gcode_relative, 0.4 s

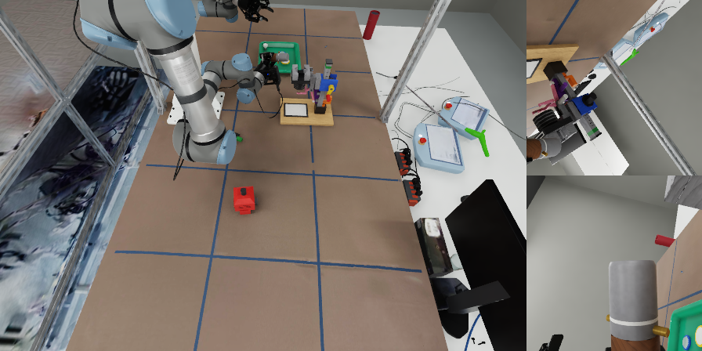R 388 119 244, 35 94 1, 27 -9 -96, 37. L 354 331 344, 83 -55 -13, 51 63 58, 48. Camera 410 -1103 1005, -3 57 -82, 100 6 1

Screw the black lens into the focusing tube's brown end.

T1 G91 G1 X21.4 Y-34.8 Z-65.8 A-3.1 B-28.7 C16.1 S0.0
T2 G91 G1 X0.6 Y-0.8 Z-0.4 A0.0 B0.0 C0.0 S48.3
